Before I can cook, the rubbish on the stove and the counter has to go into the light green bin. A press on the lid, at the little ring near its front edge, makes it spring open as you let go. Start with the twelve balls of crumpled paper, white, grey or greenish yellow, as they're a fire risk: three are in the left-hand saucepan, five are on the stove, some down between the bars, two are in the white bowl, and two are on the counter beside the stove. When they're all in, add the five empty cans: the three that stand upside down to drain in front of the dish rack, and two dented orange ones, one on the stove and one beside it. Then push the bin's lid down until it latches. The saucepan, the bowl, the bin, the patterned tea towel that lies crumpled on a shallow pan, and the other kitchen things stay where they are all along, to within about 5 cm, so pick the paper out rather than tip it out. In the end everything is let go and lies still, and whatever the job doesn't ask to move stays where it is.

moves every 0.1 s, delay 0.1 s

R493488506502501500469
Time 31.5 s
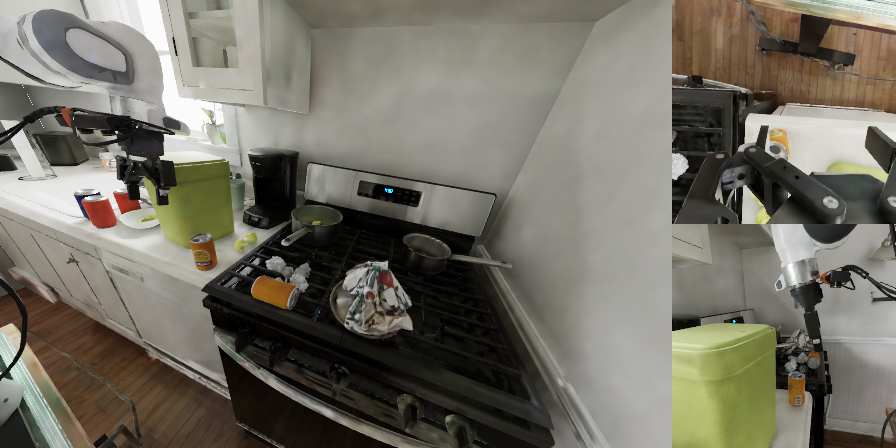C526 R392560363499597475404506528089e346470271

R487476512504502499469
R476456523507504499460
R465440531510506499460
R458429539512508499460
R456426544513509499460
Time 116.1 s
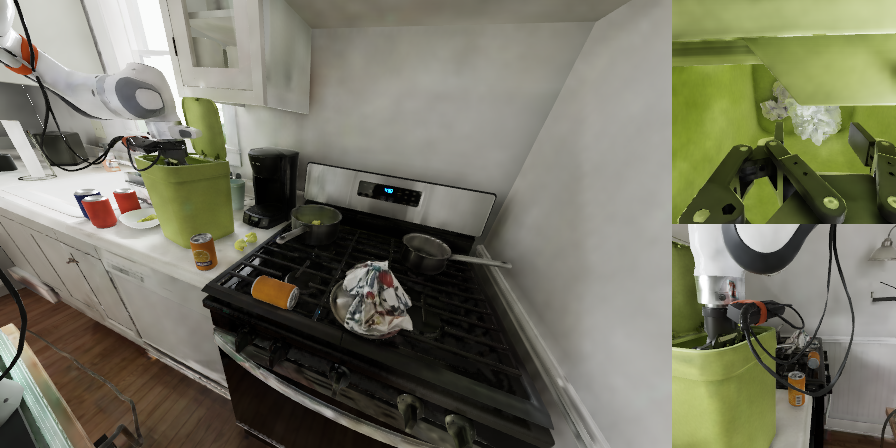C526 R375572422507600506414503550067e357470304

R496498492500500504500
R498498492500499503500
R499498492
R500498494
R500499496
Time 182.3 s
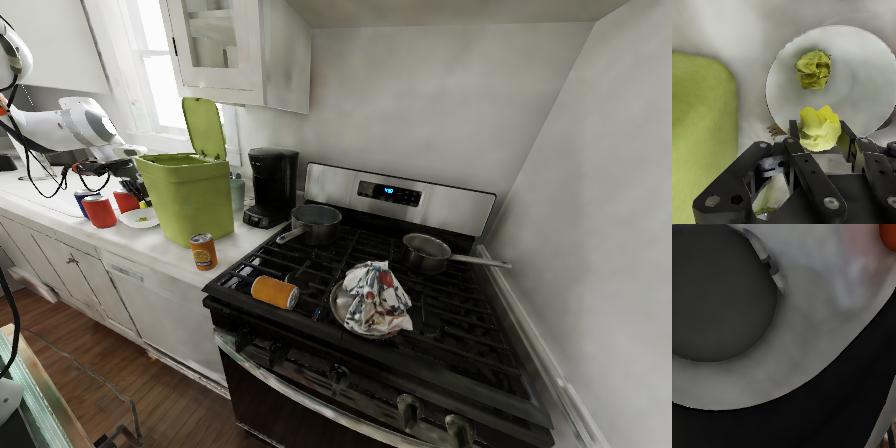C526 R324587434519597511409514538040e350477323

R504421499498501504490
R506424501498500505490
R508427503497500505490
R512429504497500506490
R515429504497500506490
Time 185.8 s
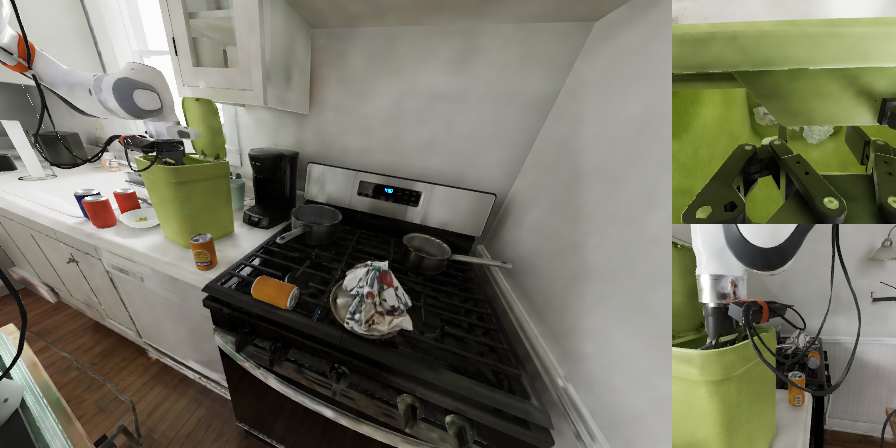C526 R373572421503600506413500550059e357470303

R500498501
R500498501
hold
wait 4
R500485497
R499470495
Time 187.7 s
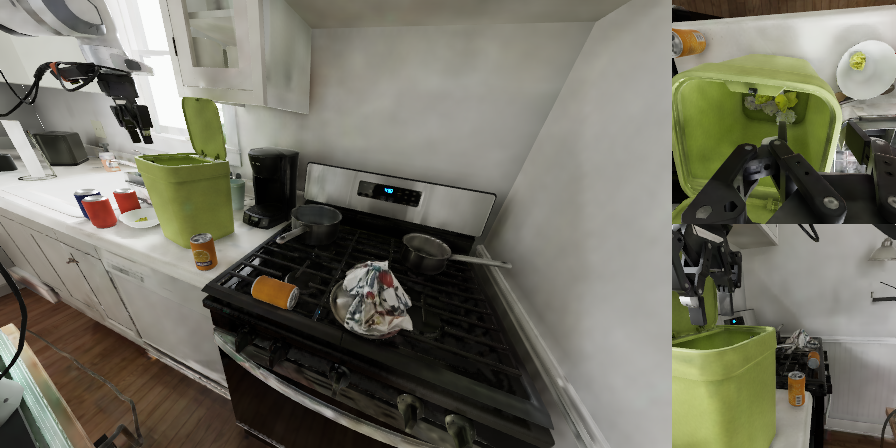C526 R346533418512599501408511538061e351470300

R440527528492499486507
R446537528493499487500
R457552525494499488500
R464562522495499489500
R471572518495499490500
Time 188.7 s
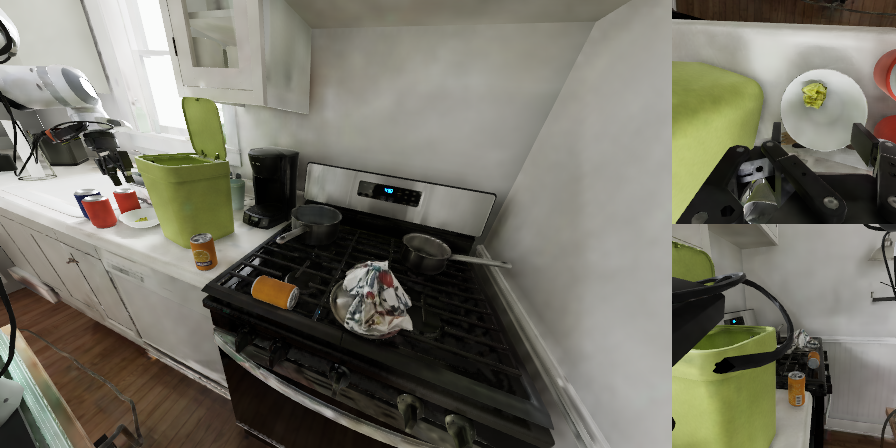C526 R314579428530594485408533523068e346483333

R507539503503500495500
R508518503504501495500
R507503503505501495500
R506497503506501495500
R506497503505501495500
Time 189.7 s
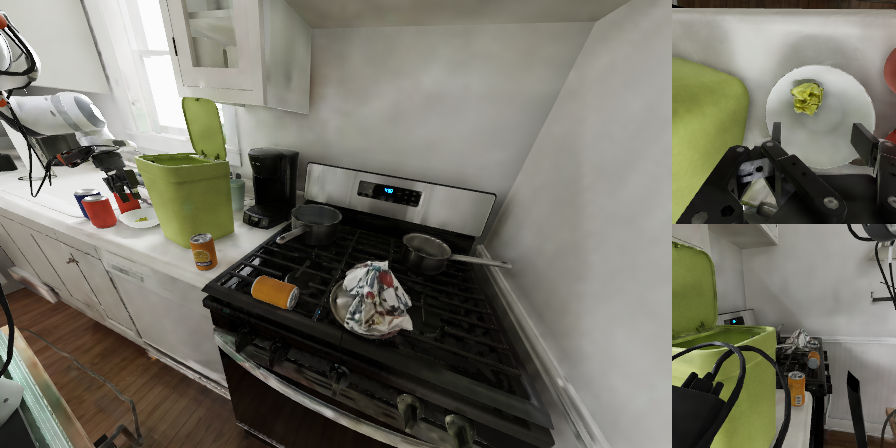C526 R316589429534593487410537524068e345486337

R502500499
hold
hold
hold
hold
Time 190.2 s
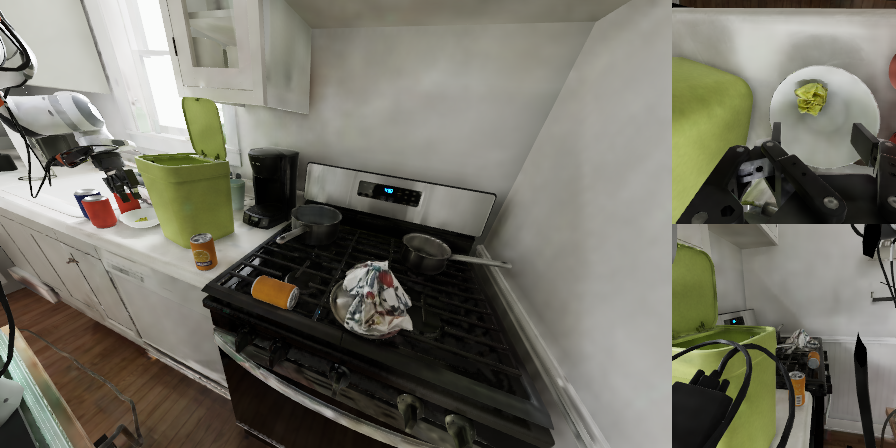C526 R316589428535593488410537524068e345486336

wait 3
R501515498499500503500
R504529496498499505500
R507539494497499507500
R509543492496499509500
R508539493496499509500
R506534493496499509500
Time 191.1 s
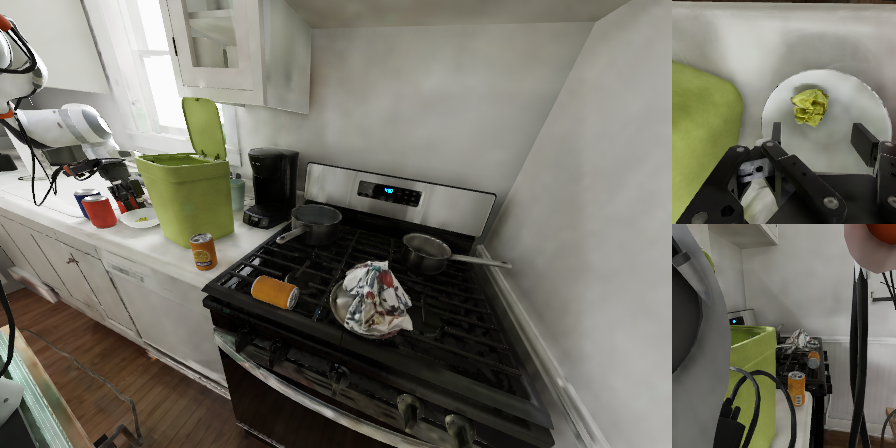C526 R319601427531594488408533523068e346486337

R503528493497500508500
R501523494497500506500
R499518494497500505500
R498515495497499504500
R497510497498499504500
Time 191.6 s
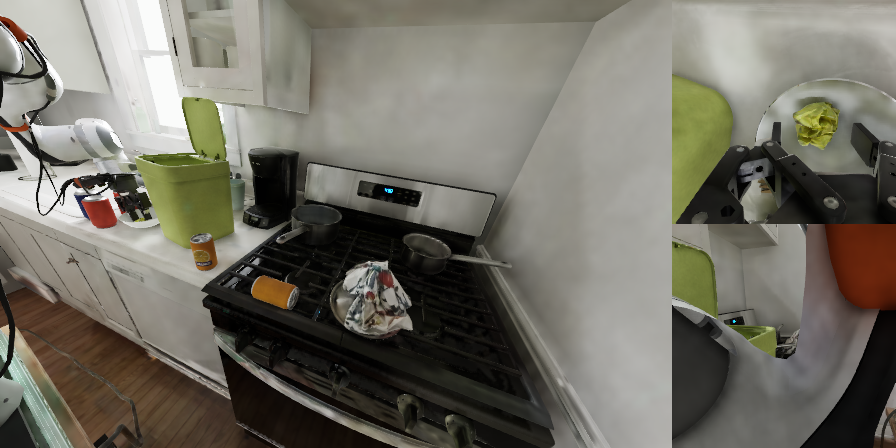C526 R321609425527595487407530523068e348487339

R497507498498500504500
R497504499498500503460
R498503500498500503460
R497502500498500503460
R497502500498500503460
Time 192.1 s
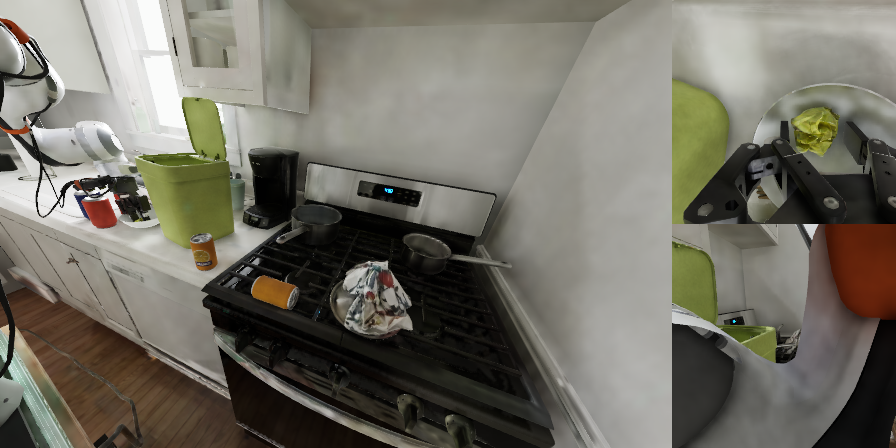C526 R321610425527595487407530523046e348487339

R497502500498500503460
R498502500498500503464
R498502500498500502467
R498502500499500501467
R498502501499500500467
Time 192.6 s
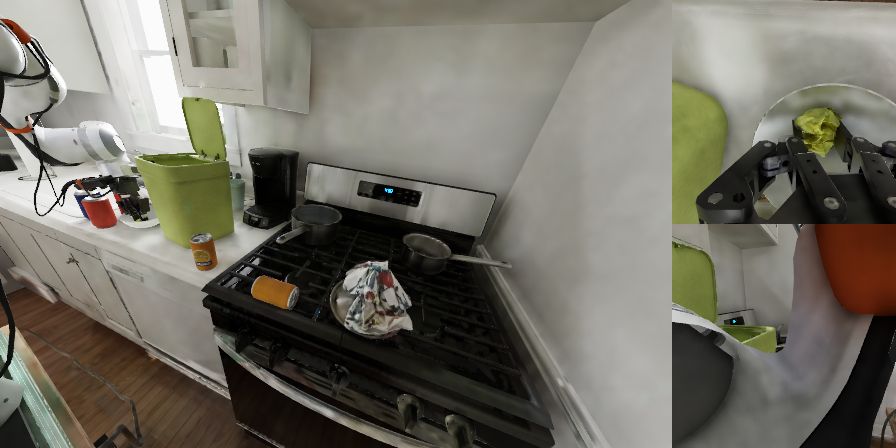C526 R321610425525596485406527522034e349487339

R498502501
R498502501
R498502500
R498502500
R498502500
R498502500
R498502500
R498502500
R498502499
R498502499
R498502499
R498502499
R497487502
R496472505500501500490
R501450509501502501490
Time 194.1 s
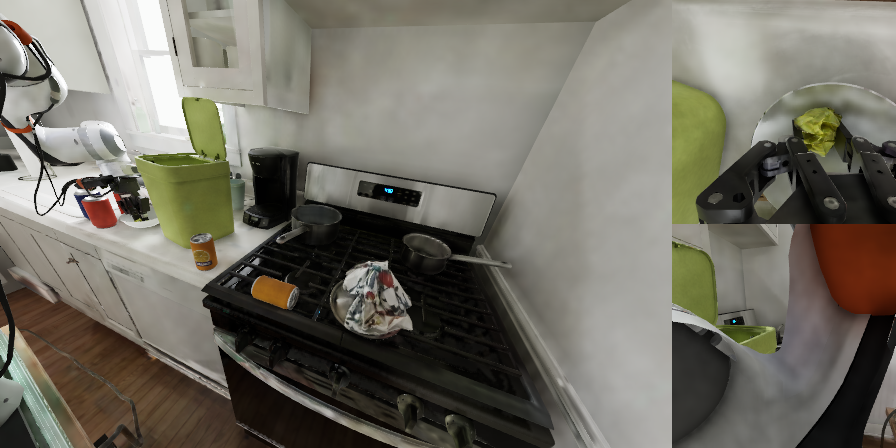C526 R320609426524596485406527522034e349487338

R508431511502504502490
R515414510503505502490
R520405507504505502490
R520404503505505501490
R518407500506505500490
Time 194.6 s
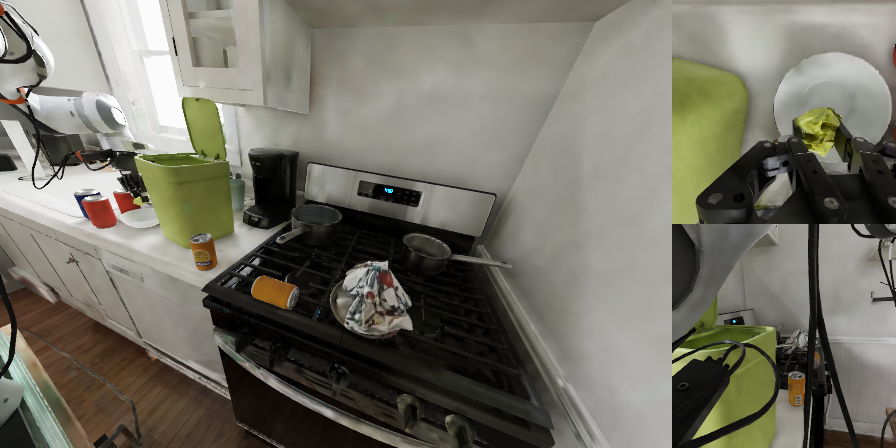C526 R323583432518598488407521529034e350482332

R518412497506505500490
R519416497506505500490
R523418496506505501490
R526419496506505501490
R532424493506505501490
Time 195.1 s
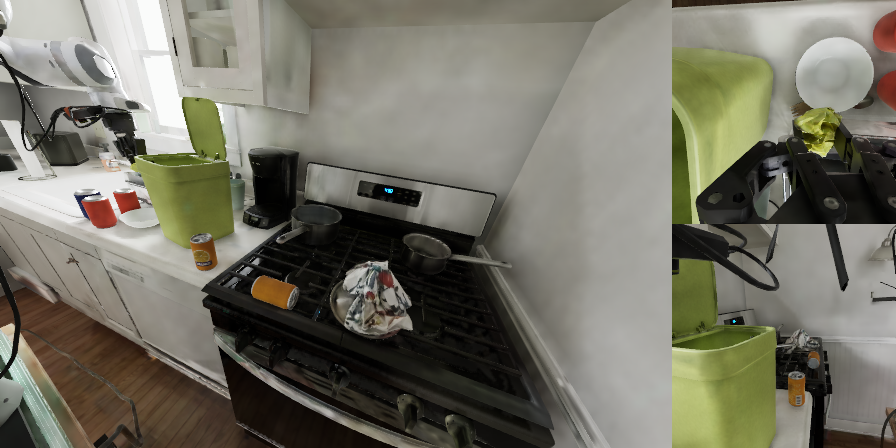C526 R329552434515599495408516536034e351476322

R536429491506506501490
R544443485506506501490
R549455481506505501490
R556473476506505501490
R560489472506505501490
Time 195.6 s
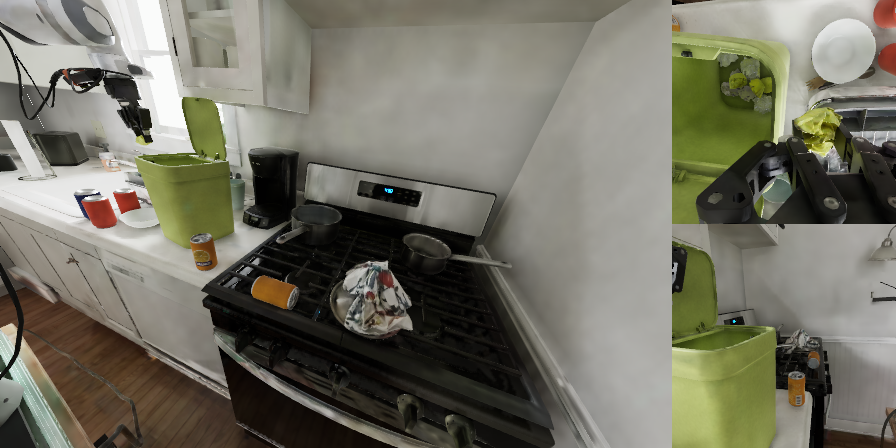C526 R344532433512599503410509542034e353473313

R559509470506505501490
R556524469507505501490
R548543468507505501490
R542555467506505501490
R535564469503504502490
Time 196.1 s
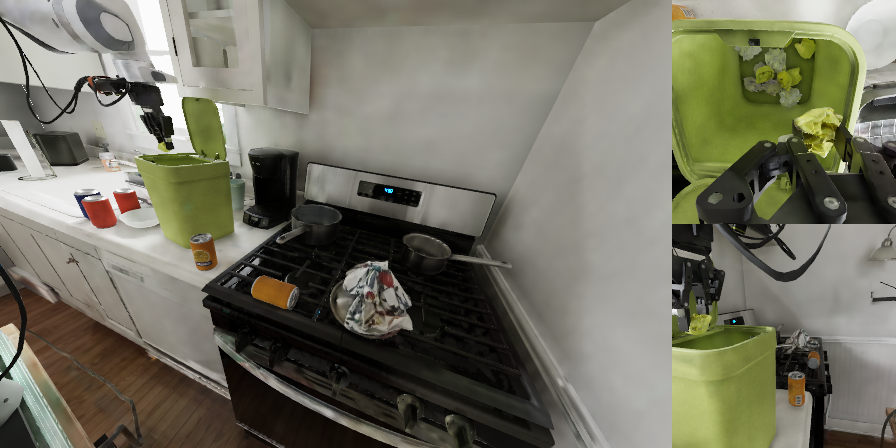C526 R364541428508599508412503547034e355470303

R531568471501503503490
R526565477499502503490
R521561482498501503490
R514547488
R508536493
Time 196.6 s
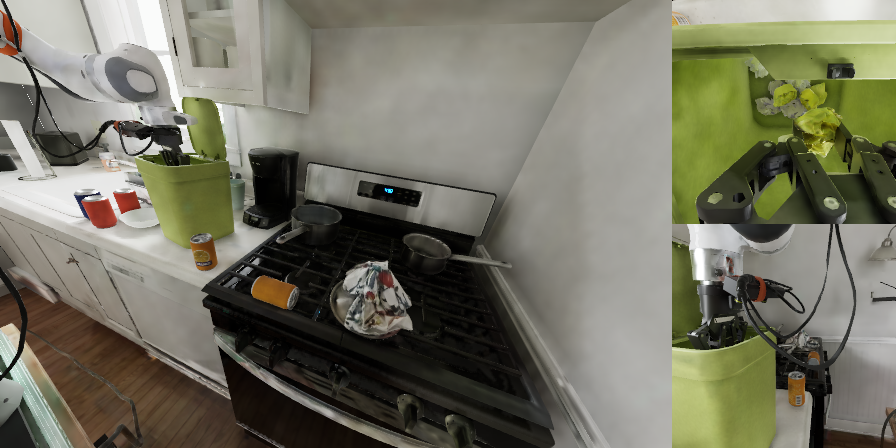C526 R373566421504600505413501549034e356470302

R504520495501501501519
R502508496501501500519
R502500495501500500519
R502497495501500499512
R502497495
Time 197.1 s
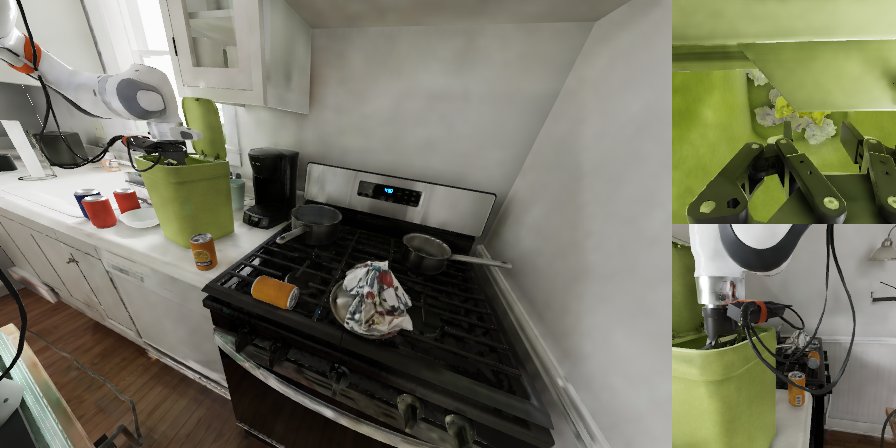C526 R374572421503600505413500550053e357470304

R503497495
R503497495
R502497495
R501498495
R501498497
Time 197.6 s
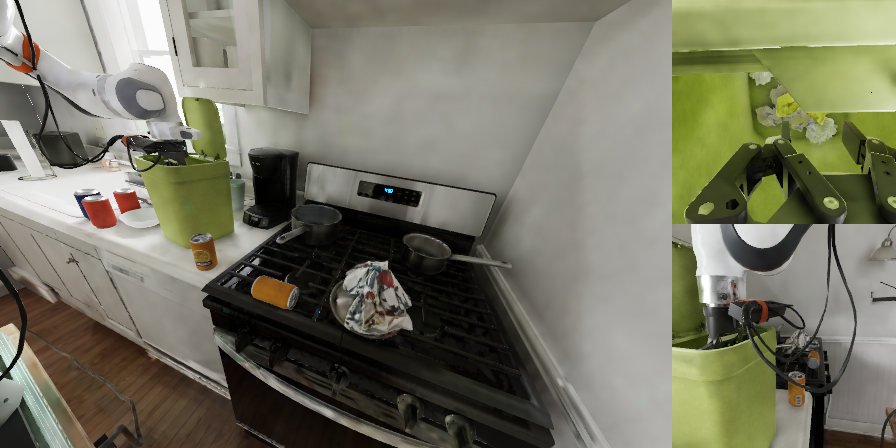C526 R374572421503600505413500550053e357470303

R500499498
hold
hold
hold
hold
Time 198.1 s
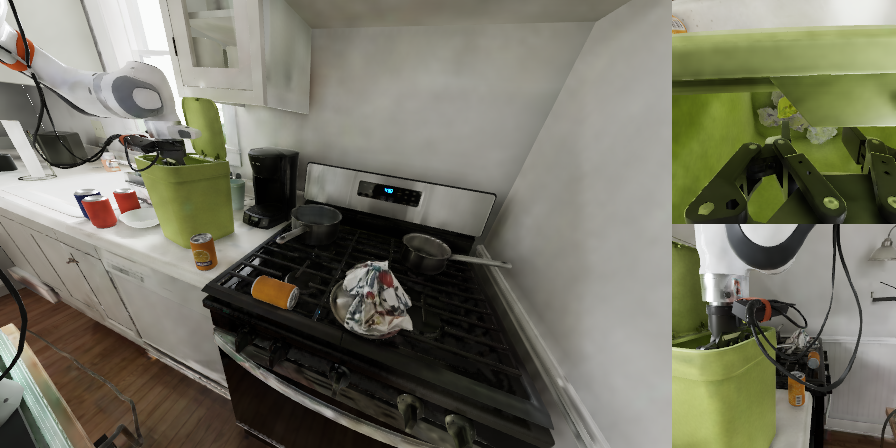C526 R374571420504600506413500549053e356470302

hold
hold
hold
hold
hold
hold
hold
R501501501
R501501501
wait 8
R498484501501502501500
R496468500501504501500
R488447498501510504500
R480431493500515506500
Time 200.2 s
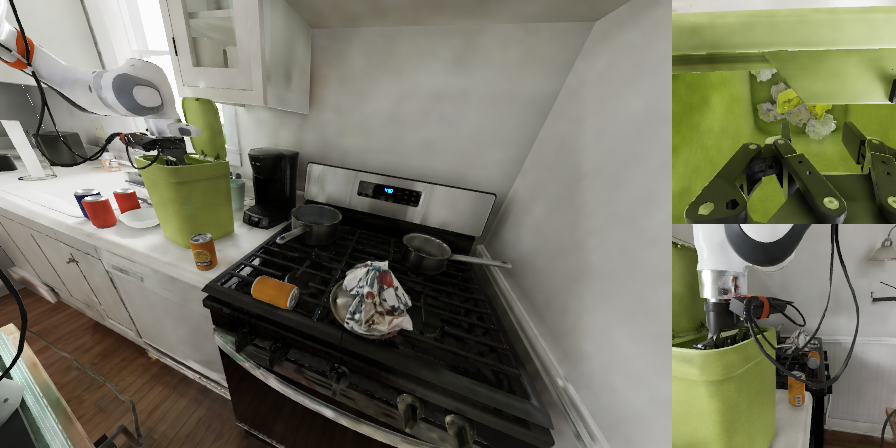C526 R374566422504600507414500551053e356470301

R470422493498521511500
R463420493497525515500
R456432492495526518500
R451445491494527519500
R442464486493528520507
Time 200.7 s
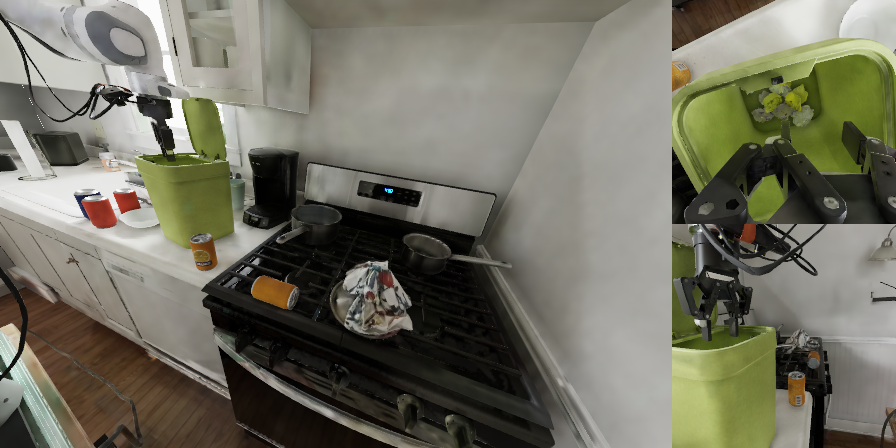C526 R364540420491599506433490573053e355469296

R435476481492529521507
R429494478493530523517
R427506475494531524513
R428525474495531524523
R430539474496532524514
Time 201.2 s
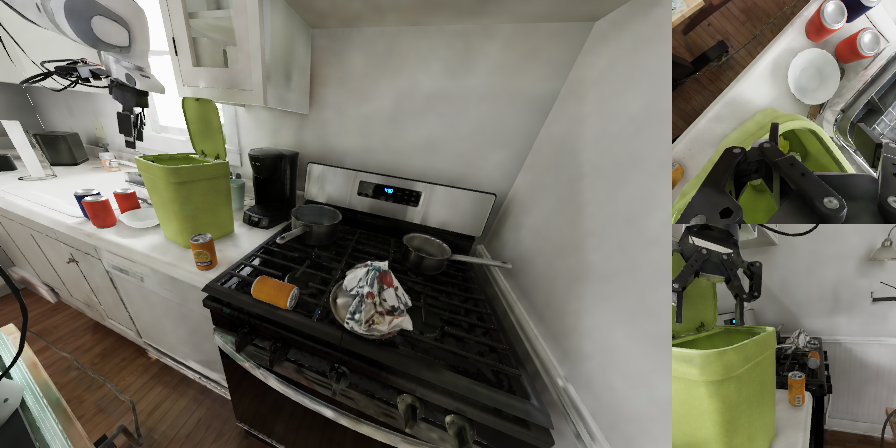C526 R340537416466594506467482592073e353468292

R434552475497532524515
R438559476497533525507
R445562478497533525500
R451563480497533525500
R461563484496532525500
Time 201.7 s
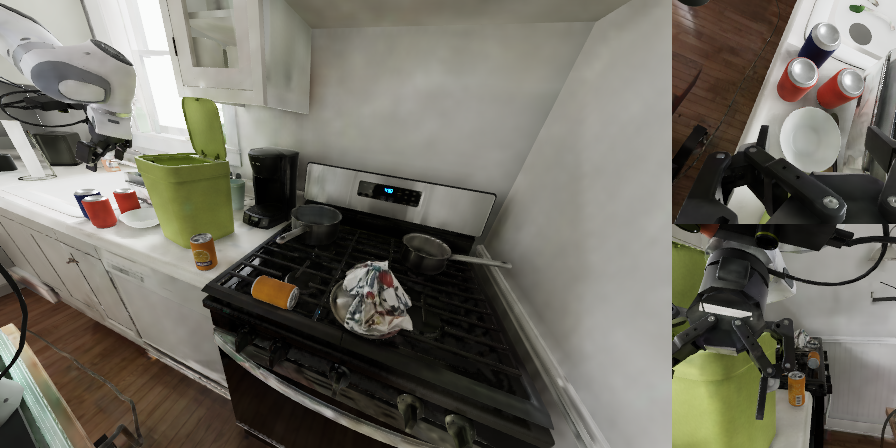C526 R316558413442579521509481598088e351468287

R469564487496531525500
R477566496495527525500
R482569506494525526500
R481562515495518520500
R478554522496512514500
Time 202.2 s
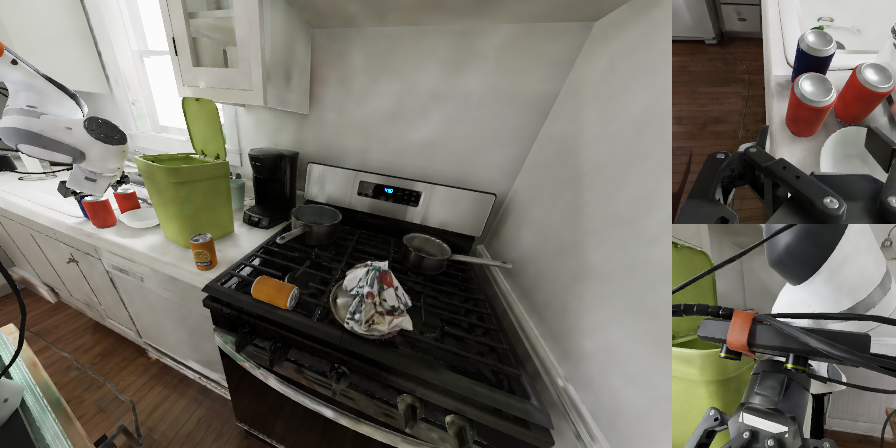C526 R305582410429559538545497589088e351469294

R483534520498507508500
R488516518500504505500
R493503514501503503500
R496496511501503502500
R498494508501503501500
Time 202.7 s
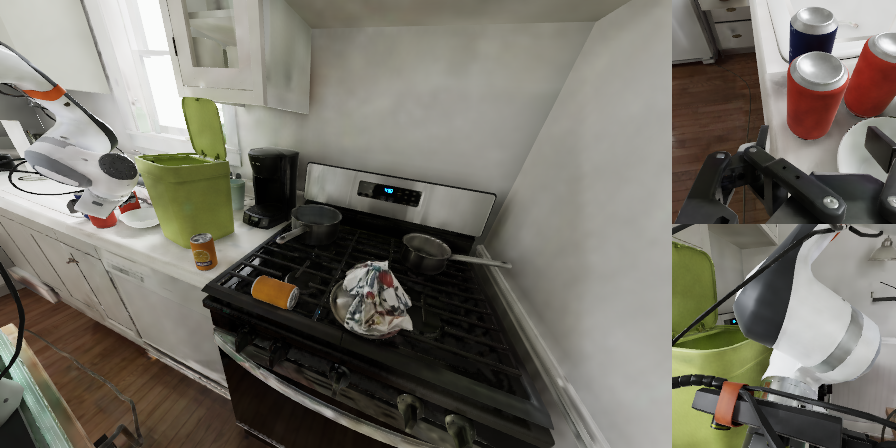C526 R301592414427557539548502588088e352471308

R498494506501503501500
R498496503501503501500
R498498501
hold
hold
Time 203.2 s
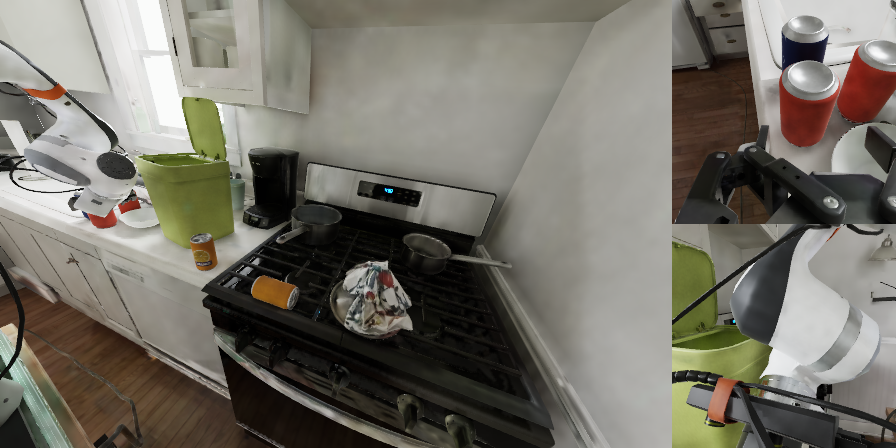C526 R300590416428555541551502586088e351471308

hold
hold
hold
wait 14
R490507505
R480513511
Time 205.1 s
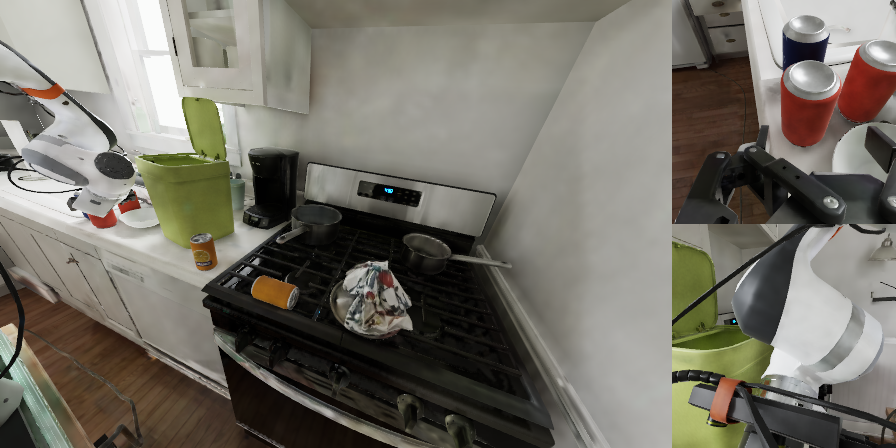C526 R300590415428555542551501586088e351471308

R474519515500500499500
R471525520
R472526522
R474526523500500498500
R478524523
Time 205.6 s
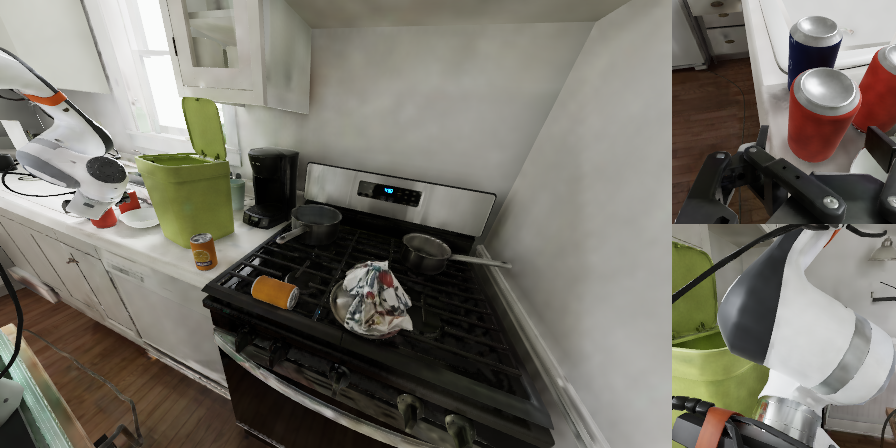C526 R292595418428555542551500586088e350473314

R480522521
R483518519
R486516517
R490512514
R493510512
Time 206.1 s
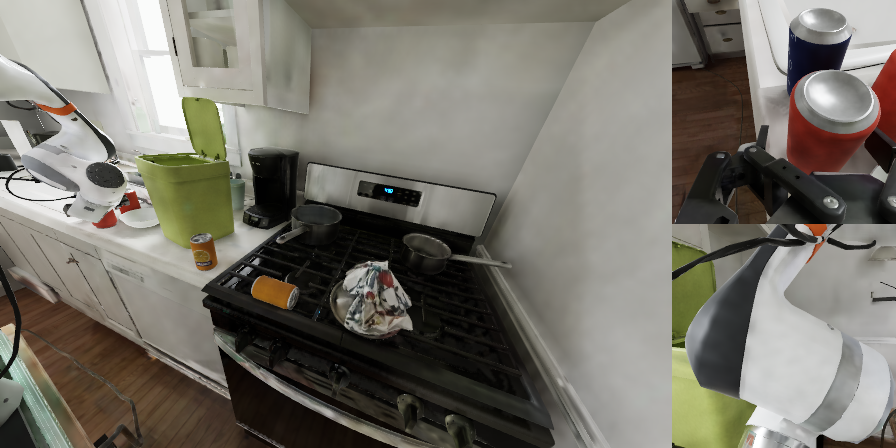C526 R287599421428555543551500586088e349476320

R494508510500500499460
R495507509500500499460
R495507508499500499460
R495507508499500499460
R495506507499500500460
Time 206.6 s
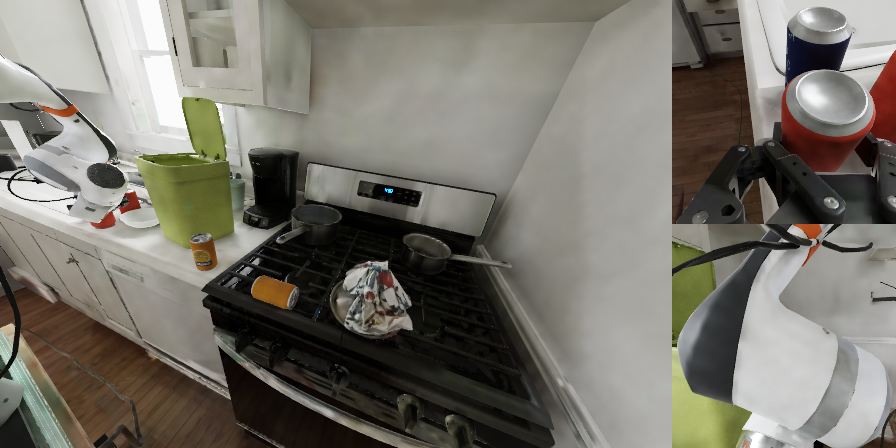C526 R286600422429556543551499586065e348476322

R497507505499500500460
R500507503499500500460
R502507500499500500460
R503507498
R504507498
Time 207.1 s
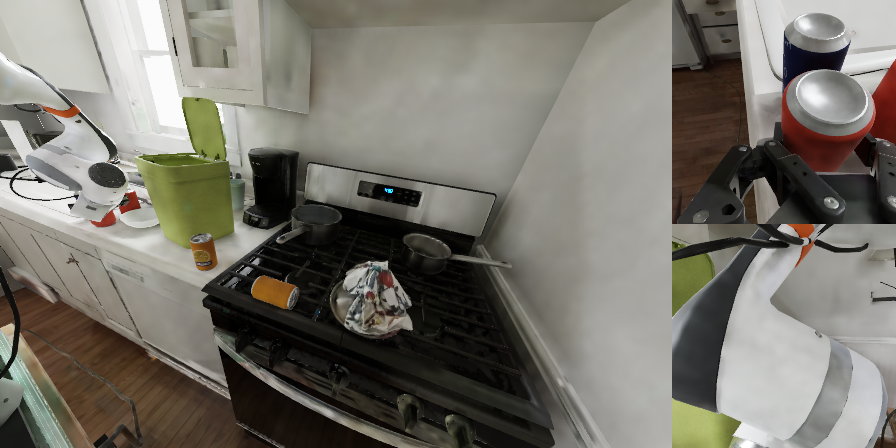C526 R285600424428555543551499586065e348477323

R504506497
R504506497
R504506497
R504506497
R504506497
R504506497
R504506497
R504506497
R504506497
R504506497
R511493494498500498490
R517480490498500497490
R526460486498498492490
R531439481497496488490
R534421478497495485490
R536413476496494483490
